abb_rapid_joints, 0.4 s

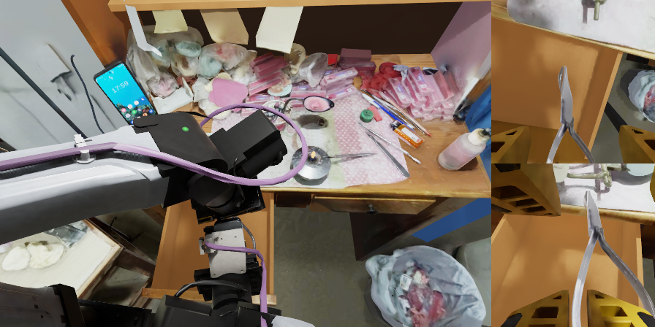R joints 85 110 60 -13 51 57, 159 72 210, 79 23 -56, 27 -96 -1, 7. L joints -50 95 68 -54 -7 -69, 226 72 243, 20 -4 -98, 32 -94 11, 57. Camera 56 -1 707, 48 11 -87, 12 -99 -6
T_ROB_R: MoveAbsJ [85.4,109.9,59.6,-12.5,50.7,57.2], vmax, fine, tool0;
T_ROB_R: g_MoveTo 7.4;
T_ROB_L: MoveAbsJ [-49.9,94.9,68.1,-53.6,-7.1,-68.8], vmax, fine, tool0;
T_ROB_L: g_MoveTo 56.8;

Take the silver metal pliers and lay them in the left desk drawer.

T_ROB_R: MoveAbsJ [85.3,109.9,59.6,-13.4,51.4,56.5], vmax, fine, tool0;
T_ROB_R: g_MoveTo 0.0;
T_ROB_L: MoveAbsJ [-49.9,94.2,67.4,-52.1,-7.3,-68.3], vmax, fine, tool0;
T_ROB_L: g_MoveTo 56.1;
